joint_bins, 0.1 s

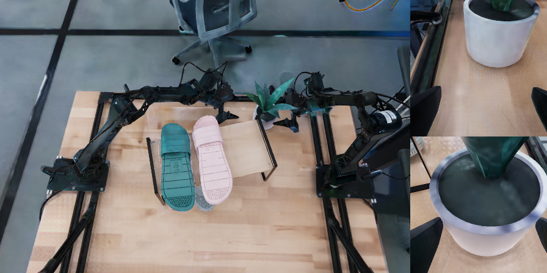R joints -75 99 43 -14 -51 -64, 269 -260 53, 3 81 -59, 100 -5 -2, 80. L joints 38 142 102 2 33 23, 296 -98 49, -4 -86 -51, -100 5 1, 79. Camera -298 13 1031, 42 1 -91, 3 -100 0

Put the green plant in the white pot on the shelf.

132 130 130 131 130 134 255 128 128 128 128 128 128 255
